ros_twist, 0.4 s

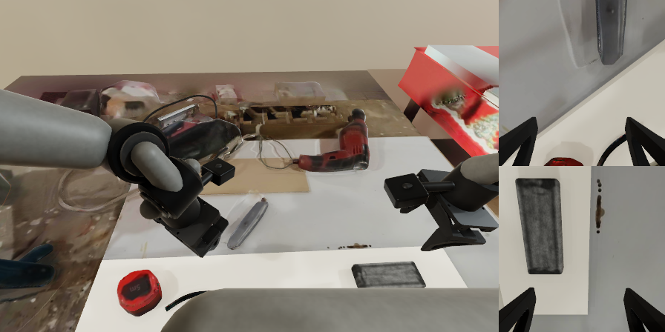R 286 -232 120, 0 18 -98, 100 4 0, 71. L 292 151 91, 15 -11 -98, -60 -80 0, 74. Base. Camera 64 59 498, 70 0 -71, 0 -100 0

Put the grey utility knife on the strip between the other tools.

right_twist: {linear: {x: 0.054, y: -0.038, z: 0.020}, angular: {x: 0.00, y: 0.00, z: 0.00}}
right_gripper: {position: 0.071}
left_twist: {linear: {x: 0.091, y: -0.117, z: -0.008}, angular: {x: -0.12, y: -0.18, z: 0.07}}
left_gripper: {position: 0.069}
cmd_vel: {linear: {x: 0.000, y: 0.000}, angular: {z: 0.000}}
